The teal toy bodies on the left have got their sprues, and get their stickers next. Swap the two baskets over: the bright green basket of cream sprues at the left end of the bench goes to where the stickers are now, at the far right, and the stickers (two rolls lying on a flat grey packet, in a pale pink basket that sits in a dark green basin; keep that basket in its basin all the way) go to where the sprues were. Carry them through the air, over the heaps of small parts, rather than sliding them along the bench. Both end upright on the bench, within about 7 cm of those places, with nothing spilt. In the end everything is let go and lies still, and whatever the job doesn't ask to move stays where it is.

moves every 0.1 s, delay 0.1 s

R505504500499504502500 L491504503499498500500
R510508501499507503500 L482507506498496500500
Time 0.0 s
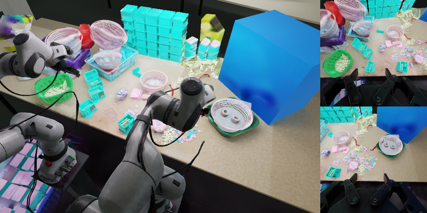C549 R549685397517589542593500463088e479636265 L382683464517588544592502461088e342637318

R520516501498514506494 L465514512495492499500
R529522502498520508494 L451519517493489499500
R538526504498525510490 L437524522492486499493
R543529506498528512495 L430526526491485499493
R544530508499529513491 L427526529491484499491
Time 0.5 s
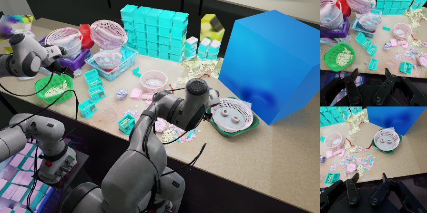C549 R556692396517592536584506446079e479631272 L368689466514591539596497472084e346633321

R545529509500529514495 L425525531490484499500
R545528510501529514491 L424525533490484499494
R546527510502529514500 L423526534490485499500
R546527510503529513492 L423527534490485499494
R546527510504528513500 L422527534490485498500
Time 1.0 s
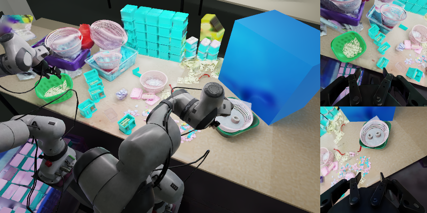C549 R570704397513594531558517421066e484619288 L342700474512594531599490495074e351621336

R545527510504528512492 L421527534490485498495
R545528510505528512500 L421527534490485497500
R545528510506527511492 L423527535491485496494
R545528510507527511500 L424527536492485495500
R545529509507527510492 L425528537492486495494
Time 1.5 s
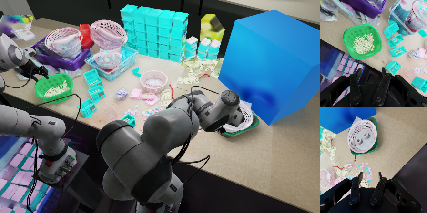C549 R583715399509594532526529408055e495612303 L315710482512597522597484517067e350612360

R546530509507526509500 L425528538492486495500
R546533511508526508492 L426531537491487495495
R546535513509526508500 L427533537491487494500
R546541517509525507493 L431540537491488494495
R547546519509524506500 L434547536492489494500
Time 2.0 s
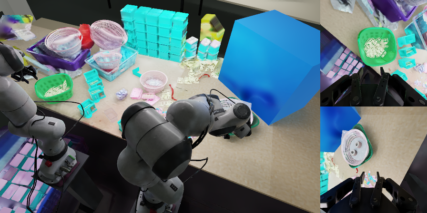C549 R597727401510592539491540409044e508610316 L289721491517597518589477538060e349613393

R546552523508520504494 L448555532493492496500
R545557525506517502500 L461559529494495496500
R538551524503511500500 L479551524496498497500
R532544522501507499500 L491541520498500497500
R524527516500504498500 L497522515
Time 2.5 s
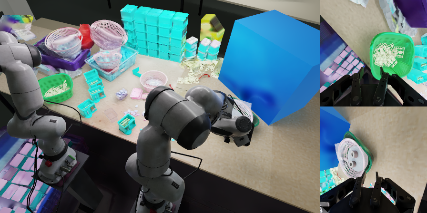C549 R609747408513588545467547418037e523613337 L273744499520597511583477550057e347626423

R517512512500502497500 L499506511
R512502508500501497500 L499496509502501498500
R509496506501501497500 L500492508503501498500
R507494505501501497500 L501493507503501498500
R506495504 L502494506503501497500
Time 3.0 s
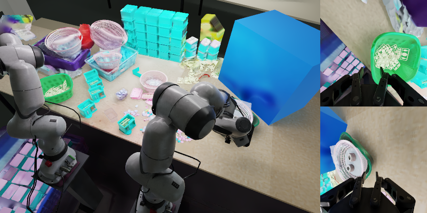C549 R612751411514589544466546418037e527616345 L272747500519598511583478551057e346629427

R504497503 L503495504502501497500
R502498502 L502496502
L502498501
L502499501
hold
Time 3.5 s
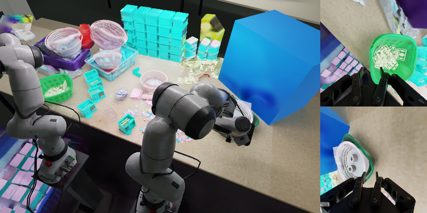C549 R613750412516588545466548419037e527616345 L272745502522597512583475549057e345630427

hold
hold
hold
R501508503 L502509500500499501500
R502516506 L504518501500498501500
R505525510 L507530503
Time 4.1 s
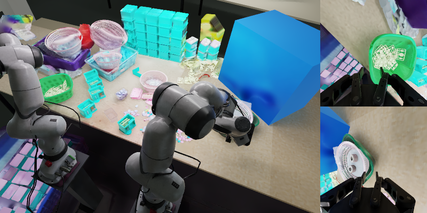C549 R613750412516588545466548419037e527617346 L273746502522597513583474549057e344630428

R507533513 L506541503
R510537515 L504546503500498502500
R512538516 L502547503499498503500
R513535514 L499541502499499503500
R514531513 L498533502500499503500
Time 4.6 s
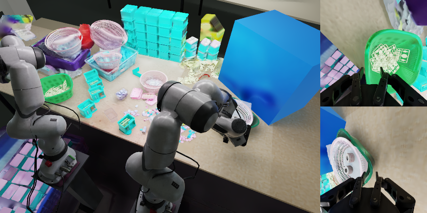C549 R613762417516588545466548419037e532622355 L278759504524596513582473551057e344633431

R513524511 L496525502500499503500
R512519509 L495519501500499503500
R510513507 L494513500500500504500
R509510505 L493510501500500504500
R507506503 L493508500501500504500
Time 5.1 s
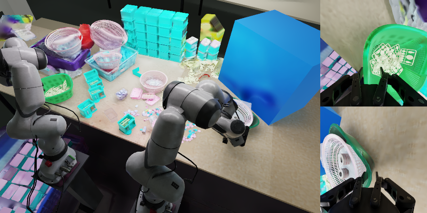C549 R615769421516588544466547419037e536627361 L279764504524596512582473551057e344636434

R506503501 L493507500500499503500
R505501500501500500463 L493507500500499503460
R505500500501500500463 L493508499500499503460
R504500500501500500467 L495507499500499503460
R503501500500500500477 L497506499500500502460
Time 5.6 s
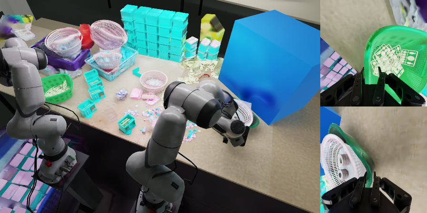C549 R616770421516588545466548419014e537628362 L277765504522597513582474551035e344636434

R502501500500500500487 L499503499500500501465
R501501500500500501488 L500501499500500500475
R501501500500500501488 L501499500500500500484
R501501500500500500488 L501498500500500500494
L501498500
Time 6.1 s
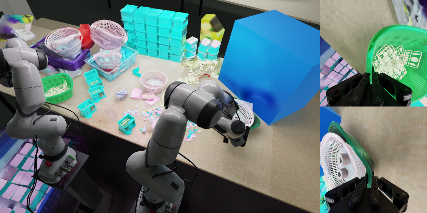C549 R616770421516588545466548419012e537629361 L277766504521597513582475552004e344637435

L501498500
L501498500
L501498500
L501498500
L501498500
L501498500
R501491499 L502490500
R501481498 L503481500
R501461495 L505463499
R501441493 L505446498
R498422491 L508429496
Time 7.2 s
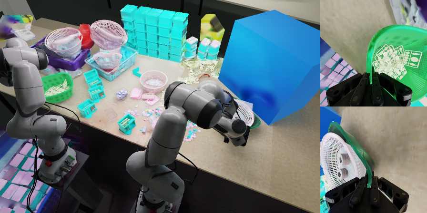C549 R618768421516589543467546418012e537628360 L277763505520597513583476550004e345636434

R492430493503501501490 L509440494
R485427493504501502490 L511436492499498497496
R480437493504500503490 L511437490498498497496
R479444492503500504490 L511435490498498497496
R479459494503500504490 L510446491498498497496
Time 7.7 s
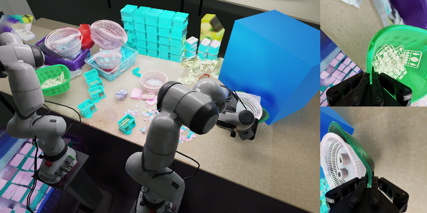C549 R622749419519588543468547418012e531620351 L278743506519597514584476549004e347627425

R480471496502500504490 L508459492498498498495
R481482497502500504490 L505471492497498498496
R482487498502500503490 L504480493497497499496
R484488499502500503490 L503483493497497499495
R486486499502500503490 L503483494497498499495
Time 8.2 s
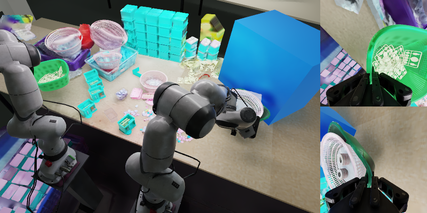C549 R620743418518588543467547418012e527617346 L280732506520597515583475549004e348623419

R488485500502500502490 L503484494497498499495
R492486500 L502485493497498498496
R495489500 L502487494497497498496
R498494500 L501488494497497499495
L501488495497498499495
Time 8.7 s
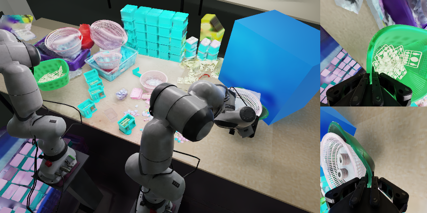C549 R616740418516588545466548419012e525615343 L281731505521597515583475549004e348622418

R502503500 L501488495498498499496
R502504501 L500489496
R503504501 L499491498
R503503502 L499495500
R503503501
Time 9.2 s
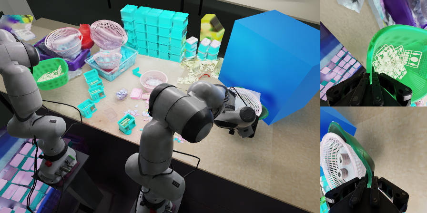C549 R616739417516588545466548419012e524614341 L281728504521597514582475551004e348621417

R503503501 L500501502
R504503501 L500502501
R504502502 L499503501
R504501502 L499503501
R504500502 L498502501
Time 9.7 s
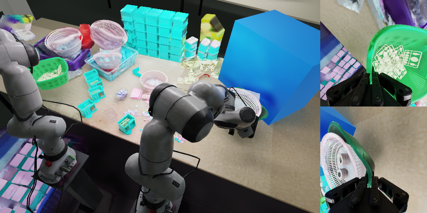C549 R615740417515588545466547419012e525615342 L281727504522597514582475551004e348621416

R504499502 L498502501
R503499502 L498502501
R502499501 L498502501
L498501501
hold
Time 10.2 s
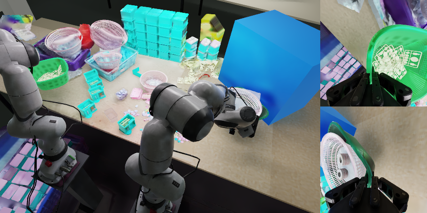C549 R617740418516588545466547419012e525615343 L281728504522597513582475551004e348621417

hold
hold
R505499492 L512500498
R510499484 L524500495500501500495
R518498471 L551500490500503500495
R525496460500500500490 L575500485500505500496
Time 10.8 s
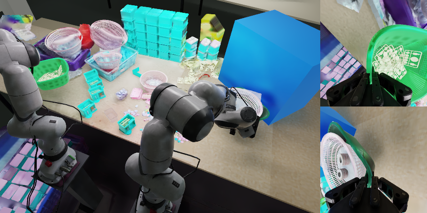C549 R618740416516588545465547419012e525615342 L283728504521597512583476551004e349621416

R529495453 L598498481502506499496
R529494451500499501490 L611496477503506499495
R528493453 L618495473504507498496
R527492455501499501490 L619494470505507498495
R526492456 L618495469505507498496
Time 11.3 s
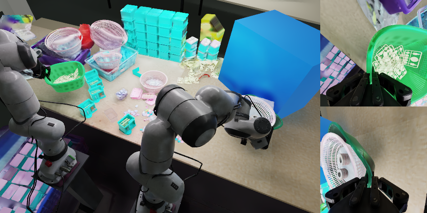C549 R630739399519588543463547420012e528615339 L315729501521598506587478545004e354614402

R527493456 L616495469505507498495
R527494456501498501490 L613496469505507499496
R528495456 L611496469505506499495
R528496456500499501490 L609497468505506499495
R529497456 L607498467505506499495
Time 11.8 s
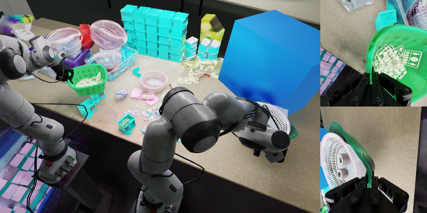C549 R642736381520588543461548421012e531615336 L358728494523597505590477536004e356610385

R529497456 L604498466504506500495
R529497456 L603499465504505500496
R530497456501498502490 L602499465504505500495
R530497456501499501490 L601499465504504499496
R530497456 L601500463504504498495
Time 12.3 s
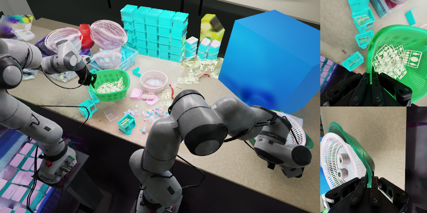C549 R653735364521588542460547421012e537618335 L398728483522597503593478528004e358609378

R530497456 L600500463504503497496
R530496458501498502490 L600501461503503497495
R531496458 L599502461503502497495
R527497465501498501490 L599503461502502497495
R523498471 L601503463502502497495
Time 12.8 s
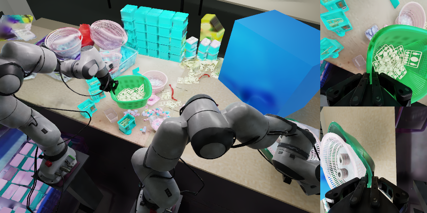C549 R665733347522588542459547422012e545621334 L435728468522597504595478521004e363609377

R514500484 L602503463502502497495
R507501495502498501490 L603504463501501497496
R502500502502498501490 L603504461501501498496
R499500505502498501490 L603505461502501498496
R498499505503498501490 L603505460502502498495
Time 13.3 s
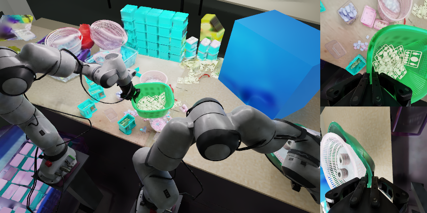C549 R670733340522589540458546421012e549624334 L470729451523597503596477518004e374610383

R497498505503498501490 L604505458502502497496
R498498504502498501490 L604506457502502497495
R499498501 L605506456501501497496
L606506455501501497495
L607506454500502498496
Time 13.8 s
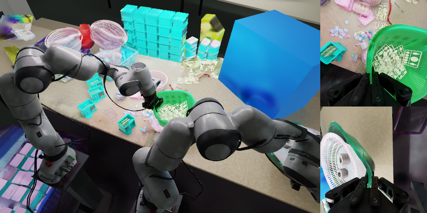C549 R669733341520589542459546421012e549624334 L505729434523597504596477515004e390616391

L607506453
L607506452
L608508452500502499495
L609510452
L605527456501502498495
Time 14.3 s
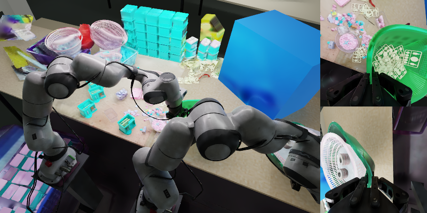C549 R669733341520588542460547421012e549624334 L540730415523597503596477513004e412630395

L601543458
L581565469501502498495
L564581478
L545576489
L532564496
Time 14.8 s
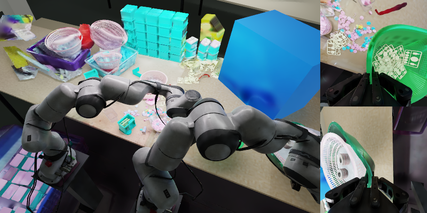C549 R670733341520588542460547421012e550624334 L567751401522598501597478512004e434657392

L524543499502500497495
L522527498502501496496
L519515496502501495495
L517510494502501495495
L513507494502502496495
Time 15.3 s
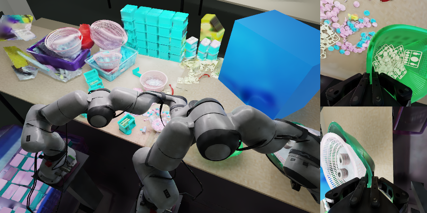C549 R670733341520588542460547421012e550624334 L571763402521598501597479513004e440670392

L511507494502502496495
L510506494502502497496
L509506494502502497496
L509506494502502497496
L508505494503502497495
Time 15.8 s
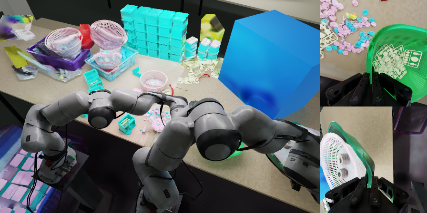C549 R670733341520588542460547421012e550624334 L571764402522598501597478513004e440672392

L508505494502502497495
L506504495
L503502498
hold
L499500502
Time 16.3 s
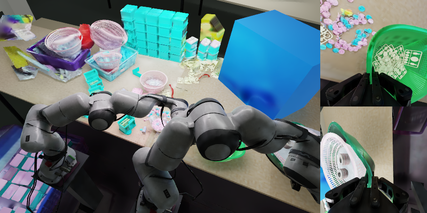C549 R670733341520588542460547421012e550624334 L574765400525597502596475511004e441673390

L499499502
L499499502
L499499502
L499500502
hold
L499502501
L499504500
L499504500500500500540
L499504500500500500540
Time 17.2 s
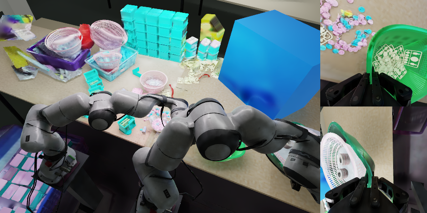C549 R670733341520588542460547421012e550624334 L574765400525597503596475511005e441673390

L499504500500500501540
L496505499499500502540
L495506498499500502531
L495506498499500502522
L495506498499500502513
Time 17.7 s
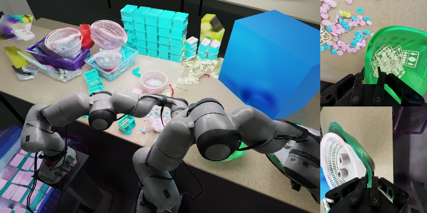C549 R670733341520588542460547421012e550624334 L575765401526596503596474511052e441674391

L496504498
L496502498
L497500498
L498499498
L498499498
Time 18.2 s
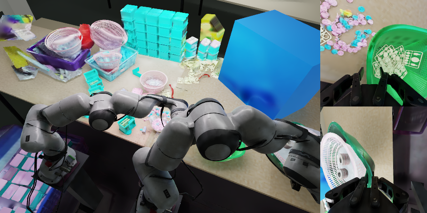C549 R670733341520588542460547421012e550624334 L574766401525597503596475511056e441674391

L499498498
L499498498
L499498498
R491500507500498500490 L497487498
R483500513500497500490 L494477499
R467500524500493500490 L487454499
R453500532500491500490 L480436498
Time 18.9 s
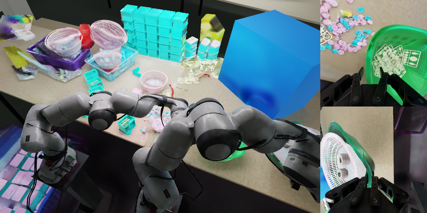C549 R669733343519588543460547421012e549624334 L574763400526597503596474511056e440671391

R436499542500487499490 L467419500
R424498547499485499490 L457410503500499501500
R416497550498484498490 L439416513500497501500
R412496551498483498490 L425426521500496500500
R411496551499483497490 L410447533500494499494
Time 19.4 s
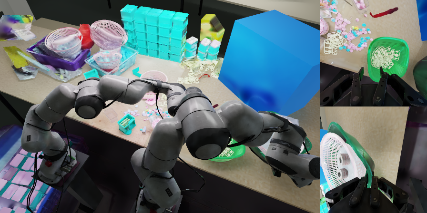C549 R649734360511588546472547416012e538618332 L567734402528596503595472512056e431650391

R411496549499484497490 L401464540501493497494
R412497547499484497490 L396480545501493496491
R413497546499484498490 L391491546501493495500
R414497546500485498490 L391496546501494494494
R416497546500485498490 L394493547502494493500
